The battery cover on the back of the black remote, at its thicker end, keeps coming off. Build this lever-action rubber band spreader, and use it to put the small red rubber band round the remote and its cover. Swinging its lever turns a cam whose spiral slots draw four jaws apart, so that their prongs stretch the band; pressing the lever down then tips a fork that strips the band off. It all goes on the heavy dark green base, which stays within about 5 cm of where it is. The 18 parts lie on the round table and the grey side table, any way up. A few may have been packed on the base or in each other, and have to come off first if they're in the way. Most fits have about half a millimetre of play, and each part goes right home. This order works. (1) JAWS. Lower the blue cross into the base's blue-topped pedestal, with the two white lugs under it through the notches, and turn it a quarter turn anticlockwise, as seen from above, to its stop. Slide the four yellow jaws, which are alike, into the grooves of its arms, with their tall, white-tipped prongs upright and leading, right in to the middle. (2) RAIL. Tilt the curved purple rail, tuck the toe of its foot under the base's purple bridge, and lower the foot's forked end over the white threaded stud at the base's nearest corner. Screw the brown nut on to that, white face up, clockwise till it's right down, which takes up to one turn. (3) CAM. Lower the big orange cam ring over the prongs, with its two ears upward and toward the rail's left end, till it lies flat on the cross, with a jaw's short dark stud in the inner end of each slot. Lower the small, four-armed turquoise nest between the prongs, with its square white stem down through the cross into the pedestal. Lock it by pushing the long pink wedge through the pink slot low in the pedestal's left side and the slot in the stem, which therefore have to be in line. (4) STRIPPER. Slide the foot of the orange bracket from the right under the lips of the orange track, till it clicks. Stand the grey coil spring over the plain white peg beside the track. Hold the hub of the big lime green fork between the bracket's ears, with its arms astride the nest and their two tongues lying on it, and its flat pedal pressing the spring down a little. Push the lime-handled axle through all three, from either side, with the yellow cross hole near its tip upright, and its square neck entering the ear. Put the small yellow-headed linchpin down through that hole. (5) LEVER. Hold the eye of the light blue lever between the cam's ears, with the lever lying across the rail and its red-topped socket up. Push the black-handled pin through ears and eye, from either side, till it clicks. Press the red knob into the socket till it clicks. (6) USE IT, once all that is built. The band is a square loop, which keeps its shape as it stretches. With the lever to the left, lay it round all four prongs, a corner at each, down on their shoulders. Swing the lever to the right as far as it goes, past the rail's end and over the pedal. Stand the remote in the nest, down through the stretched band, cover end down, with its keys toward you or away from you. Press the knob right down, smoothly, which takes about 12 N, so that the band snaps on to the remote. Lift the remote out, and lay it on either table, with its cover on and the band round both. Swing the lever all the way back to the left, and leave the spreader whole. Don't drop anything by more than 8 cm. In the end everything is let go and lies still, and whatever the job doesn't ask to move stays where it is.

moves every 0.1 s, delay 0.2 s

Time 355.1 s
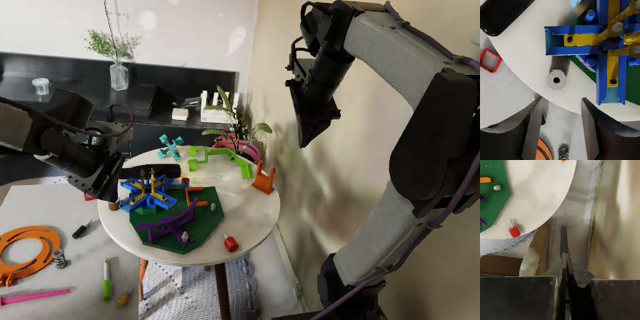C533 R542583398492591541598499520001 L442627399537575555583500444044

L492505500
L495503500
L497502499
L499501498
hold
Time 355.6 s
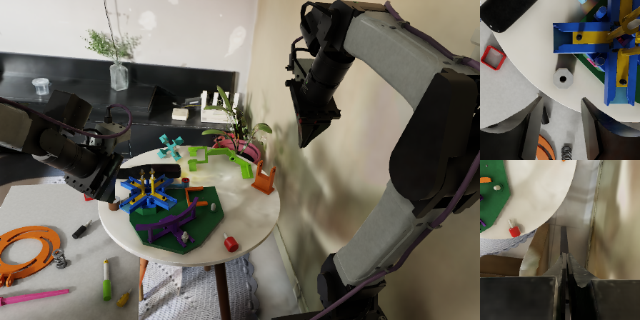C533 R542583398492591541598499520001 L440628400535575556584501446044

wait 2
L503505502
L506510506
L506509507
L508506510
L510499514504501498500
